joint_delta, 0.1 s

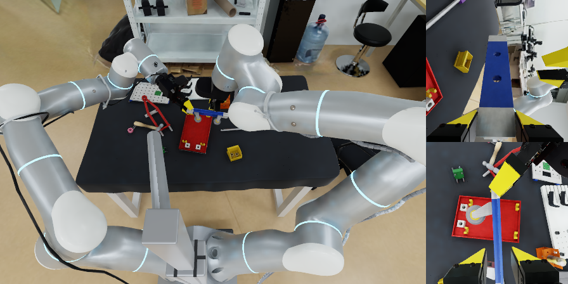R joints 64 -28 -23 125 -30 46 -30, 516 -45 264, 23 24 -94, 97 -2 23, 24. L joints 13 -50 -14 82 -4 -1 25, 534 54 215, -66 -67 -34, -24 -24 94, 36. Camera -115 -42 965, 55 -1 -84, 1 -100 2

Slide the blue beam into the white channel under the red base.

R515493480525478531592494 L514526498512532499569464
